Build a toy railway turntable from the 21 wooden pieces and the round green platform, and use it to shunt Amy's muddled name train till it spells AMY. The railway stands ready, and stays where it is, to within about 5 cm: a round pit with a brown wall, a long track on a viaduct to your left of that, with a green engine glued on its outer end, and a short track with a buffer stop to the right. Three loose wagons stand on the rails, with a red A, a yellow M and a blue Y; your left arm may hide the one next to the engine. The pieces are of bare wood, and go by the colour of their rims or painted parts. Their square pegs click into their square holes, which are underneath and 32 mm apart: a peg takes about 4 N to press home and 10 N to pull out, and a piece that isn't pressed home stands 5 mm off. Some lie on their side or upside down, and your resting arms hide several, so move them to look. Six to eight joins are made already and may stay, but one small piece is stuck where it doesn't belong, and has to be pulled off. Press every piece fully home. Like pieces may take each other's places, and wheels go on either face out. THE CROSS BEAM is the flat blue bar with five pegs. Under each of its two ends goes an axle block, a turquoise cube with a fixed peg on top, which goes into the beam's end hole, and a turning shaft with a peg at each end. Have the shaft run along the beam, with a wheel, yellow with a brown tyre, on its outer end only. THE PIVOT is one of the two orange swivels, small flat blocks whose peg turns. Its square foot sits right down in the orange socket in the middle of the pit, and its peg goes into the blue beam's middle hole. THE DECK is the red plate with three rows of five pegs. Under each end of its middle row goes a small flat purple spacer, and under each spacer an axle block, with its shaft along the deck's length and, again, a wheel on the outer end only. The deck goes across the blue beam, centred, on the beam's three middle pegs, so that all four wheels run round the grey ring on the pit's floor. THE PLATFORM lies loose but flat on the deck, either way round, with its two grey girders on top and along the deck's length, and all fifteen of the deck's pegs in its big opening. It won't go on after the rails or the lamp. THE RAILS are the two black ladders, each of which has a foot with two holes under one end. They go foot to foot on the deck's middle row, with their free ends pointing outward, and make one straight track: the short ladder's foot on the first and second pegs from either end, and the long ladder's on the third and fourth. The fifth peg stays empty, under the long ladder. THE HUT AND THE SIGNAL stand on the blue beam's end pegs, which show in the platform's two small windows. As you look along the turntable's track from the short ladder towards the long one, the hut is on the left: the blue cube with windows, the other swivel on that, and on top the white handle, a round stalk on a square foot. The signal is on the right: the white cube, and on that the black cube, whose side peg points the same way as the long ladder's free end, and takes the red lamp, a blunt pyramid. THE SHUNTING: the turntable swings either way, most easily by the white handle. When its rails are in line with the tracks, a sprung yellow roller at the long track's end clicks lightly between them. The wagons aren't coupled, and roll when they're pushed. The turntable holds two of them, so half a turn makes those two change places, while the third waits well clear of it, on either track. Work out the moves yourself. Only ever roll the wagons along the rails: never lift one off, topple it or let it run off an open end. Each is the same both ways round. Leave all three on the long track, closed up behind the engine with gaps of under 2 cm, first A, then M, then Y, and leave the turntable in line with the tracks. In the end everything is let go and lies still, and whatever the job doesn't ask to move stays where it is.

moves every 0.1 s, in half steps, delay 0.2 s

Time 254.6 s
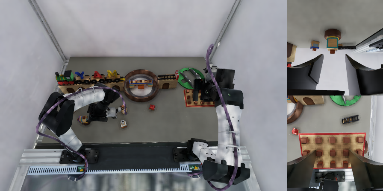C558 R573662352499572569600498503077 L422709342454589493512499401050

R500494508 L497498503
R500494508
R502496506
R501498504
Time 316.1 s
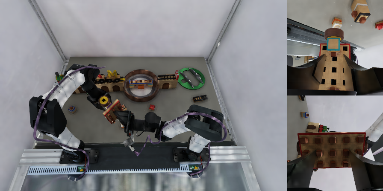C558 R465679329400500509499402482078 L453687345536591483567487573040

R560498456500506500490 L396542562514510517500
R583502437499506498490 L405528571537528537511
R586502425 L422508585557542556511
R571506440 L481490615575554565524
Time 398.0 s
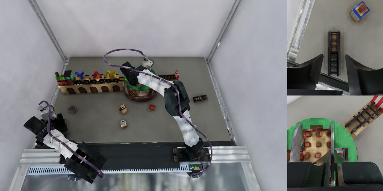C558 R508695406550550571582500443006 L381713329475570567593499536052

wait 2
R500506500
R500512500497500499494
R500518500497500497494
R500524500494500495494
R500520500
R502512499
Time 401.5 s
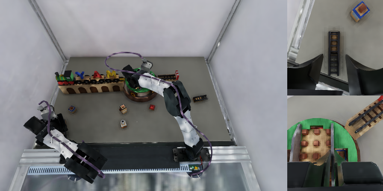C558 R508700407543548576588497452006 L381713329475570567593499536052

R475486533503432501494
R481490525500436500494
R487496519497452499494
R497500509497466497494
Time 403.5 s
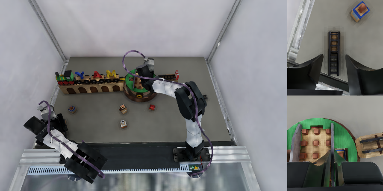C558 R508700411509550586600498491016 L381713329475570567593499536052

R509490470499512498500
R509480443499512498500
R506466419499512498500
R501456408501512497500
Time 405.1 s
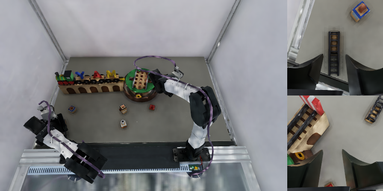C558 R553704387563560549560501420050 L381713329475570567593499536052

R666548467507564475500
R645542468503550476500
R602534477500530479500
R572528488498516482500
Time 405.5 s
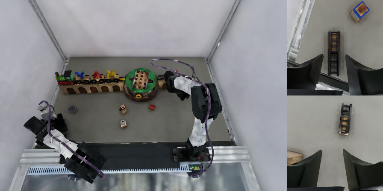C558 R578711382579556524529500404051 L381713329475570567593499536052

R538520501499506484500
R522514504497502484500
R516508505497502484500
R515508502495502485500
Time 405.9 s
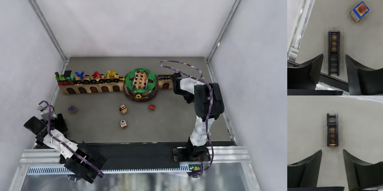C558 R585714380581556519522501402051 L381713329475570567593499536052

R515508502495502485500
R515506502497502484500
R513504502498500486500
R510498505501500489500
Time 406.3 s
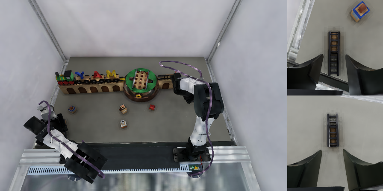C558 R586715380582554518522498402051 L381713329475570567593499536052

R508492504502500493500
R505496503
hold
hold
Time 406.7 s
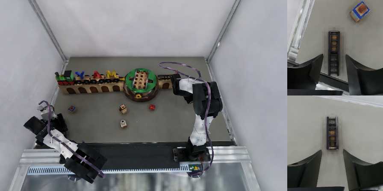C558 R587715381585550518522498402051 L381713329475570567593499536052

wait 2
L492502509501498502500
L482506516502496506500
L479512519502496506500
L481520520501494504500
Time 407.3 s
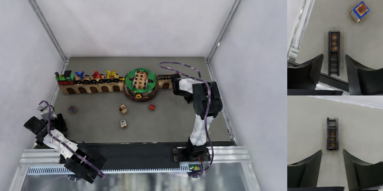C558 R587715381585549518522497402051 L381712330475569567593499536052

L485526519
L487524519
L485522519
L485520519
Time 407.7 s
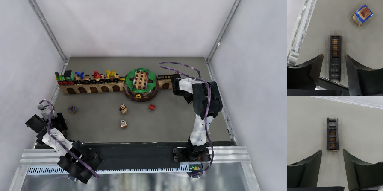C558 R587715381585549518522497402051 L379715332474570567593500536052

L488518521
L489518518
L490512514501496502500
L491514511
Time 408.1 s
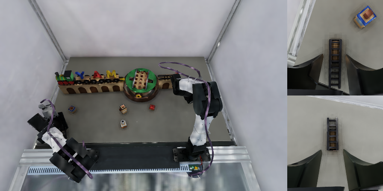C558 R587715381585549518522497402051 L378718335474570567593500536052

L495514510500498500500
L497512509
L501512504
L503510501497498499500
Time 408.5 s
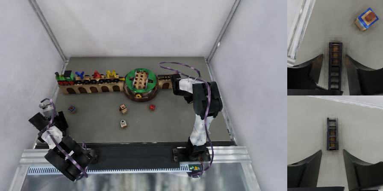C558 R587715381585549518522497402051 L378720336474570567593499537052

L504508501497498499494
L503508501497498499494
L500506500500498500495
L500506500
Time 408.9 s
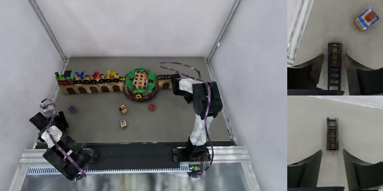C558 R587715381585550518522497402051 L378720336475570566593499536047

L500504500
L500504500
L500504500500500500493
L500502500500500500493
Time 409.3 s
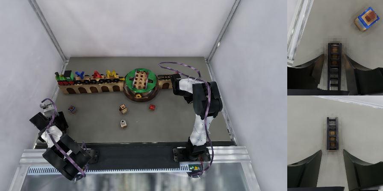C558 R587715381585550518522497403051 L378721336474570566593499537046

L500502500500500500473
L502502499500500500478
L502500499500500500466
L502500499498500501469
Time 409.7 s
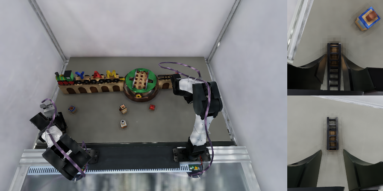C558 R587715381585550518522497403051 L378721336474570566593499537032

L502500499498500501469
L502502499497500499469
hold
hold
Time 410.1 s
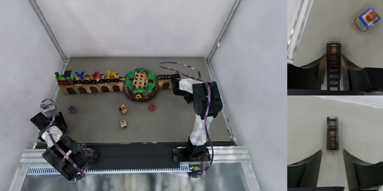C558 R587715381585550518522497403051 L378721336474570566593500537032

hold
L508492491496500495490
L516482485493500490490
L514460485490500488490
L513440488490498488490
L500394515491500492490
L495360537492500494490
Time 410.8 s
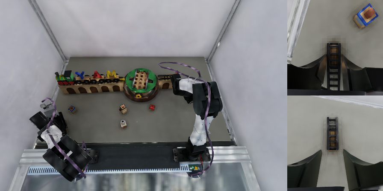C558 R587715381585550518522497403051 L379718335477574563593497537032

L498342568494504495490
L503346583492506494490
L520372590489506493490
L530382597487506493490
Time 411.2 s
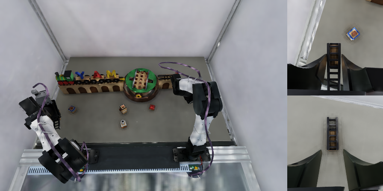C558 R587715381585550518522497403051 L377693347478572566594499533032

L546394607491506497490
L554396613493506498490
L570412617496506499490
L580428616496504501490
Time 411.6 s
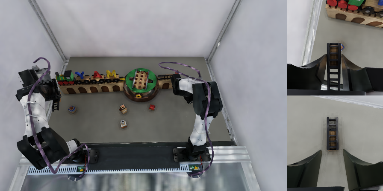C558 R587715381585550518522497403051 L384676367486575565597498523032

L597444610496504501490
L607452607499504503490
L615460600501504502490
L622468596503504503490
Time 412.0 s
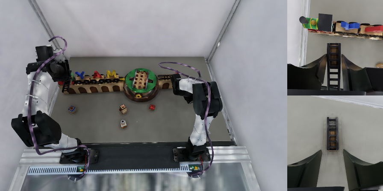C558 R587715381585550518522497403051 L401667388493576565599498514032

L631480585503504503490
L637486577505504503490
L642494567507502502490
L644498560508502500490
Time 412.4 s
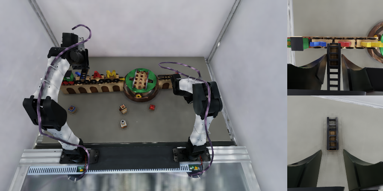C558 R587715381585550518522497403051 L424665403498575566600499505032

L647506549510502499490
L649510542512502498490
L652516530512502498490
L654516532518502497490
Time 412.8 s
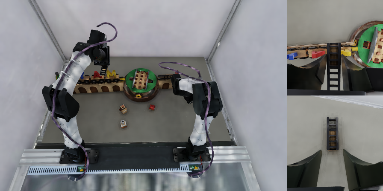C558 R587715381585550518522497403051 L450669411503575566600498498032

L657520527521502493490
L656524523523502493490
L645536516522502491490
L636544512524502488490
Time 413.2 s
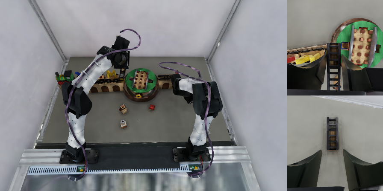C558 R587715381585550518522497403051 L477678411508574567600498490032

L590546508519500492490
L550552505513498496490
L516540510510494497490
L500528513510492499490
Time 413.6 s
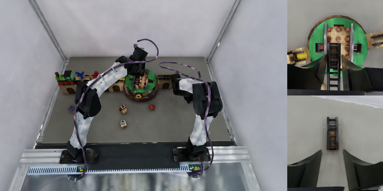C558 R587715381585550518522497403051 L496689408513571569599497485032

L498516513508494500490
L500510508508496500490
L501498510508496500490
L500494508508496500490
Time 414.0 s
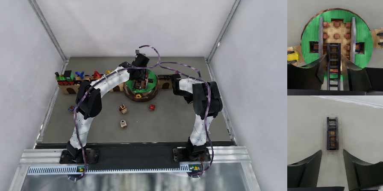C558 R587715381585550518522497403051 L495696408512572568599498486032

L501486510510496497490
L499486511508496498490
L497486511508496498490
L497480511508496500490
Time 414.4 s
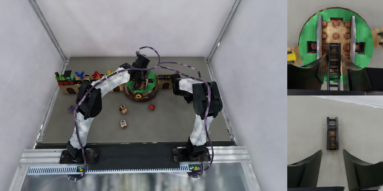C558 R587715381585550518522497403051 L496698407511572568599498486032

L497480511508496500490
L499482509506498498490
L500484506
L501486504
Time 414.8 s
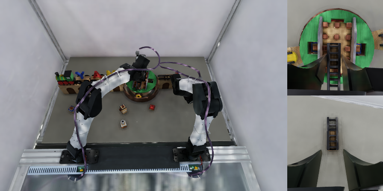C558 R587715381585550518522497403051 L495697408510571570599498487032

L501488502
L501488502
L500488500
L500490500
L500490500
L500490500
L500490500
L500490500
L500490500
L500492500
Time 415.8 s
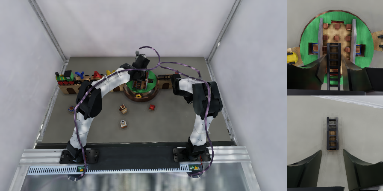C558 R587715381585550518522497403051 L495696409511570571599498487032

hold
hold
hold
hold
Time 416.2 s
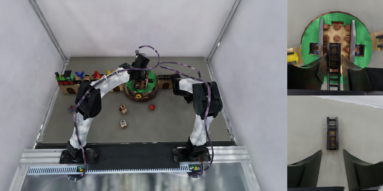C558 R587715381585550518522497403051 L496695409511569571599497487032

L505502496500502500490
L510502493500506500490
L510502493
L510502493
L510502493
L510504493
L508504493
L506506494
L501506496
L497508497
L497508497
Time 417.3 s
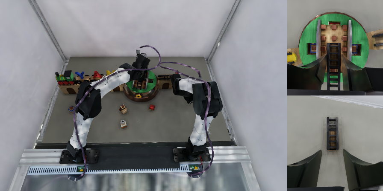C558 R587715381585550518522497403051 L497694408513569571599496485032

L497508497
L497504499
hold
hold
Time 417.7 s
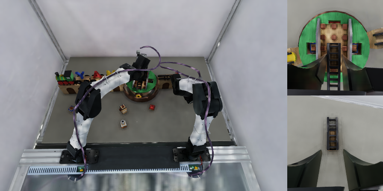C558 R587715381585550518522497403051 L497695408513569571599497485032

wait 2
L494500502
L491500505
L491504505
L493508504498500501490
L494514506
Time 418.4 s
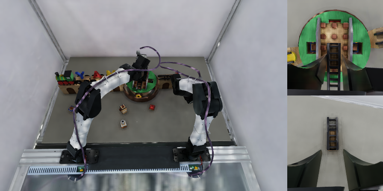C558 R587715381585550518522497403051 L497695407513570571599497485032

L494516506
L494522506497500503490
L494524506
L490530503493498504490
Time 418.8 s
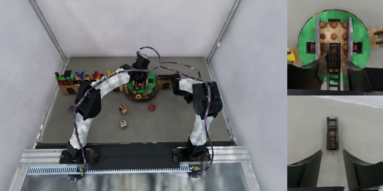C558 R587715381585550518522497403051 L497696407513570570599497484032

L487538500492498507490
L487542498490498507490
L487544498490498507490
L483554493486500509490
L480564489485500511490
L479568486483500512490
L481566485483500514490
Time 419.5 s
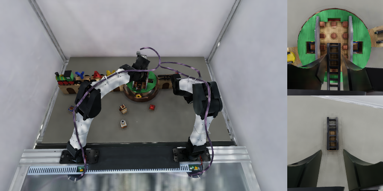C558 R587715381585550518522497403051 L497697407514571569599497483032

L490530503494498506490
L497506516502496499490
L495506516
L497508516
L496508514
L496510514
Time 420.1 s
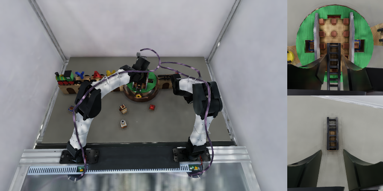C558 R587715381585550518522497403051 L497698406514571569599498483032

L494510514
L494510514
L495510512
L499510511
L499510509
L497510509
L493512504
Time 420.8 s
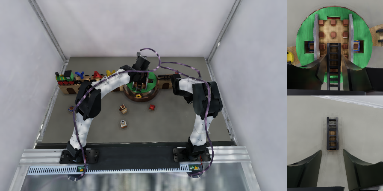C558 R587715381585550518522497403051 L497698407514570570599497483032

L494508502
L496506499
L497506499
L499504498
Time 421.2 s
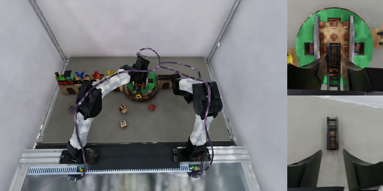C558 R587715381585550518522497403051 L497699408513571570599498484032

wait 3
L495524489491500505490
L490546480484500509490
L485566471477500513490
L477578461472502517490
